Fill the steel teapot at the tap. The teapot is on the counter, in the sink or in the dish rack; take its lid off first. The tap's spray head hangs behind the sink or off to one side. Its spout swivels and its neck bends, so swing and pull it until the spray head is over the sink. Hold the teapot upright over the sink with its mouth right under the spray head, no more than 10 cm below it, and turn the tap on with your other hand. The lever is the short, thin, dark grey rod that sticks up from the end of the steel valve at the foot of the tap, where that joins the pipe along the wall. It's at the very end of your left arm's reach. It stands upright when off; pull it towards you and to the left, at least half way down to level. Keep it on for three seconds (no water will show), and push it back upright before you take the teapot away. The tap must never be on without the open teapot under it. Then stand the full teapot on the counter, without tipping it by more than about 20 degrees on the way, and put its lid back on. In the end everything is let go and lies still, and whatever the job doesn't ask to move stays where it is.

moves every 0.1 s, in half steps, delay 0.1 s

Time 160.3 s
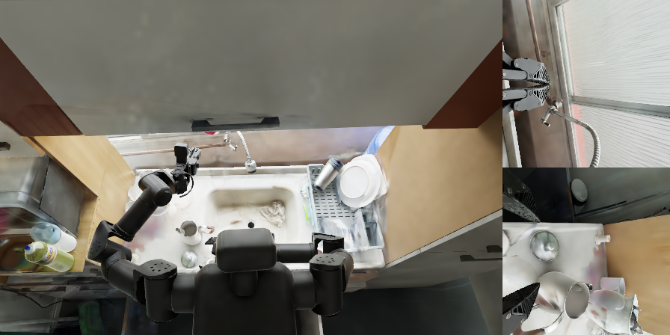C561 R440844326417553515518499598095e577785311 L438788432510546588599499489000e383762308

R499506493
R500504497
hold
hold
R500502497
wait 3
R480518498500500500492
R462534498500500500492
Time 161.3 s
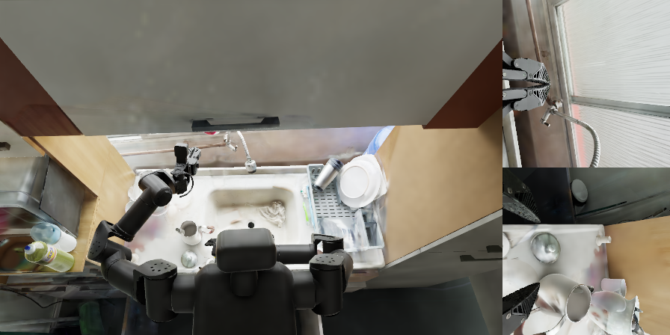C561 R439846325417554516518499598094e574786310 L438788432510546588599499489000e383762308

R456538495498500501484
R463532497498500501484
R472526498500500500484
R475520498500500500484
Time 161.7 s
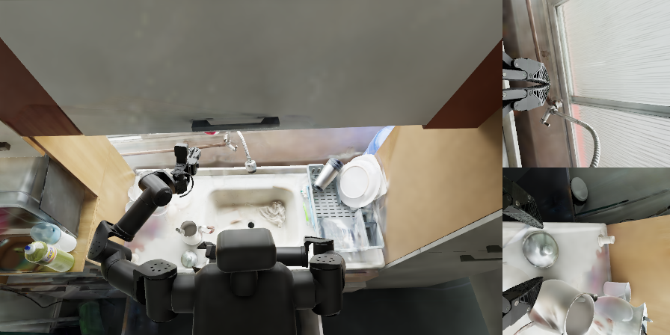C561 R432853325417553516518499598075e567789309 L438788432510546588599499489000e383762308

R477516498500500500484
R483512499500500500484
R487508500500500500484
R490506501500500500484
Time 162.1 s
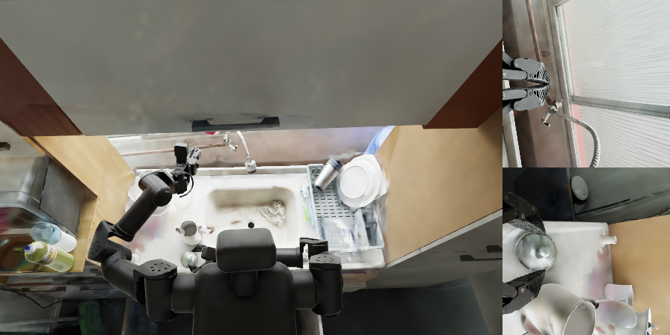C561 R428856325417554516518499598055e563790309 L438788432510546588599499489000e383762308

R490506501500500500485
R492506499498500501490
R490506501498500501495
R491506502
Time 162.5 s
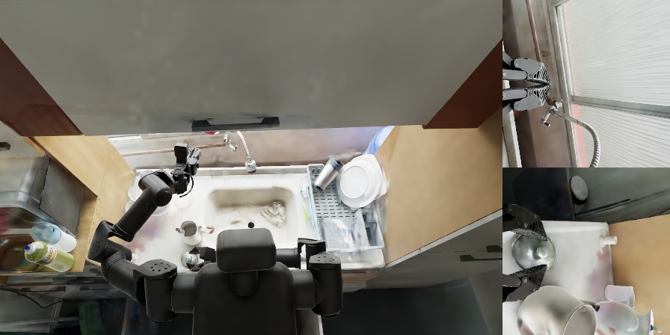C561 R427857325417553515518500598041e561791309 L438788432510546588599499489000e383762308

R494502502
hold
hold
hold
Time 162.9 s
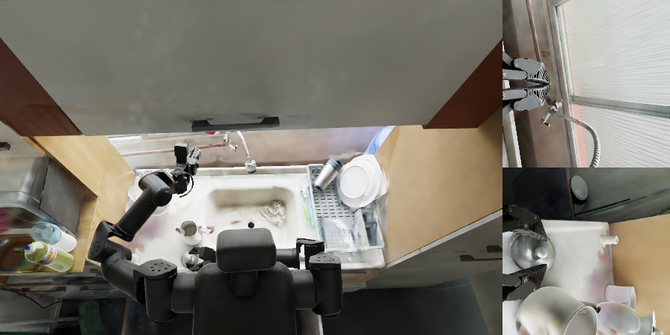C561 R426858325417553515518500598041e560791308 L438788432510546588599499489000e383762308

hold
R498500501500500500492
R498500501500500500492
R498500501500500500484
R501502502502500499484
R503502500502500499484
